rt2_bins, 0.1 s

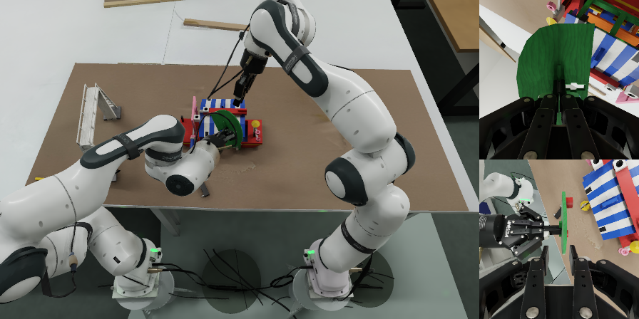R 408 -13 384, -38 31 -87, 81 -34 -48, 30. L 358 28 283, 81 -32 -50, 1 85 -53, 4. Camera -189 -7 1126, 46 -1 -89, 0 -100 2

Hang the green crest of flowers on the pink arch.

0 127 130 125 128 128 127 169 126 127 127 128 128 126 255
